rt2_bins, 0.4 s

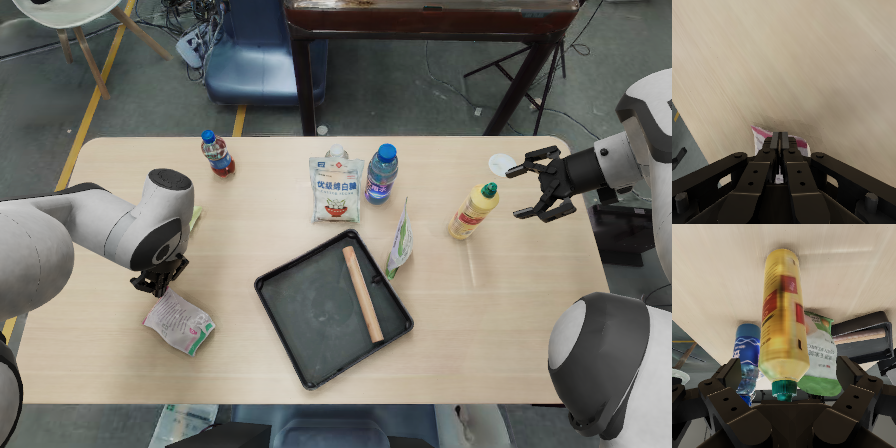R 604 -365 207, -6 71 -71, -100 -7 1, 85. L 382 386 61, -42 33 -84, 66 -53 -54, 1. Camera 223 -32 895, 38 3 -92, 8 -100 -1

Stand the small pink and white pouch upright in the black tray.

0 128 128 128 128 128 128 1 129 129 126 128 128 128 255
